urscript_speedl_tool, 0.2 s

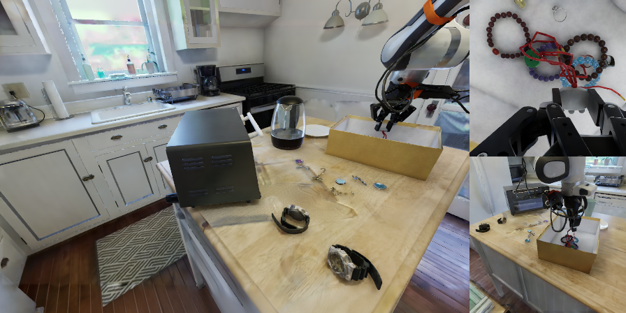R 552 268 685, -2 99 14, -98 -5 19, 33. Camera 382, -3 47 88, 100 6 0

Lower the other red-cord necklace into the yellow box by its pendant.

speedl(in_tool([-0.010, 0.035, 0.068, 0.01, 0.03, 0.01]), a=5)
rq_move(255)
